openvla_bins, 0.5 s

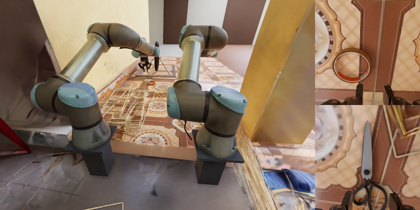R 311 -331 1344, -2 65 76, -100 3 -5, 49. L -121 -353 1361, 3 63 78, -100 -4 7, 28. Camera 531, 0 -87 -50

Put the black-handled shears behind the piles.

128 126 125 128 128 128 145 128 128 128 128 128 128 83
